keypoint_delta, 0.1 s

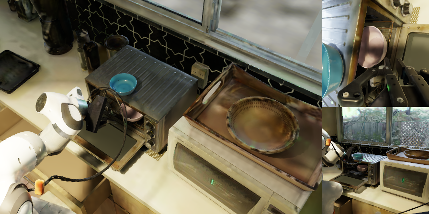R -204 1109 911, 59 71 39, -31 64 -70, 19. Camera 1579, 0 75 66, 100 0 0

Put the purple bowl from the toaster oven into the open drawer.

R519498504502496503502501495
